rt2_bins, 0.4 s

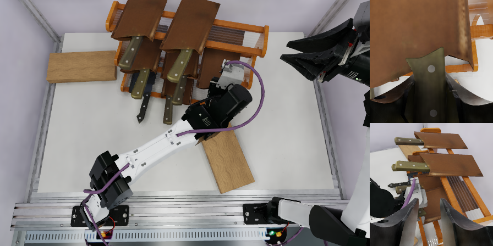R 345 -213 482, 50 87 -5, 87 -49 12, 30. L 384 -111 197, 84 -21 -50, -27 -96 -5, 32. Camera 56 15 885, 31 -2 -95, -1 -100 1

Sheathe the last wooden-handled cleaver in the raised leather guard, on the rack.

0 128 128 128 128 128 128 174 144 119 115 130 134 128 255
